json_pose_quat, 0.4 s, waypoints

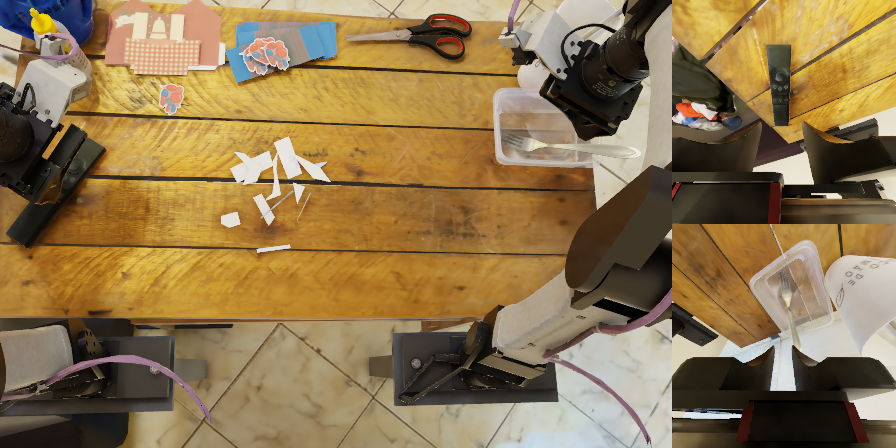R 296 -383 140, 2 6 -100, 86 -50 -1, 27. L 237 321 85, 13 -9 -99, -54 -84 1, 65. Camera 0 -6 846, 23 -7 -97, -2 -100 7
{"right": {"position": [0.296, -0.383, 0.140], "rotation": [0.021, -0.867, -0.497, -0.024], "gripper": 0.027}, "left": {"position": [0.237, 0.321, 0.085], "rotation": [0.027, 0.957, -0.278, 0.076], "gripper": 0.065}}

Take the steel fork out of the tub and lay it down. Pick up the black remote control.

{"right": {"position": [0.299, -0.396, 0.117], "rotation": [0.024, -0.819, -0.573, 0.006], "gripper": 0.026}, "left": {"position": [0.238, 0.321, 0.085], "rotation": [0.026, 0.956, -0.281, 0.078]}}
